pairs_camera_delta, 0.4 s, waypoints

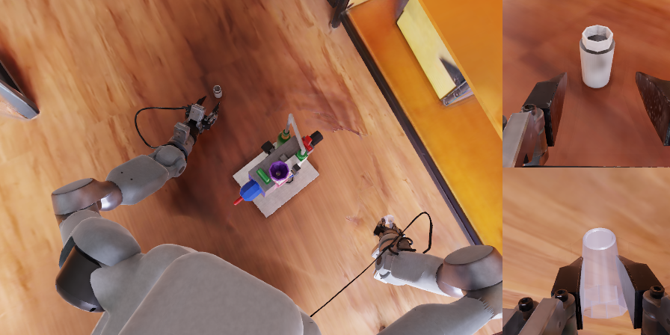R 443 174 1393, 21 -30 93, -92 -39 8, 24. L -135 -227 1458, 38 -71 59, 91 41 -9, 50. Camera 1427, 0 -21 -98

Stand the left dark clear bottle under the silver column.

R: position x=-11 y=-13 z=-41 rotation rx=-0.1 ry=-0.6 rz=-2.8 grip=-24 | L: rotation rx=+0.0 ry=+0.0 rz=+0.1 grip=-1
